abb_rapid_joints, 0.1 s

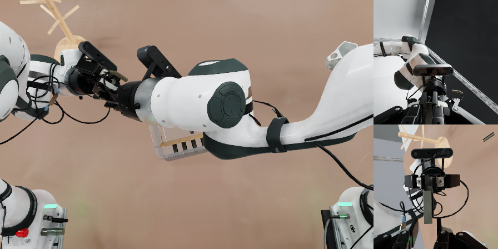R joints 45 10 28 -109 -50 167 141, 206 213 425, 33 71 -62, -28 -56 -78, 31. L joints 121 -23 -134 -147 -100 35 65, 271 199 406, -31 -71 64, 27 57 77, 13. Camera -93 20 1037, 36 1 -93, -1 -100 -1
T_ROB_R: MoveAbsJ [45.4,10.5,28.3,-109.2,-49.8,167.0,141.5], vmax, fine, tool0;
T_ROB_R: g_MoveTo 31.5;
T_ROB_L: MoveAbsJ [121.3,-23.4,-133.7,-147.4,-100.5,34.6,65.2], vmax, fine, tool0;
T_ROB_L: g_MoveTo 13.4;

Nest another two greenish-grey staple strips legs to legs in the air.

T_ROB_R: MoveAbsJ [44.0,10.4,28.8,-110.1,-48.3,168.6,138.4], vmax, fine, tool0;
T_ROB_R: g_MoveTo 31.7;
T_ROB_L: MoveAbsJ [121.4,-23.8,-133.8,-147.2,-100.4,34.2,65.4], vmax, fine, tool0;
T_ROB_L: g_MoveTo 0.4;
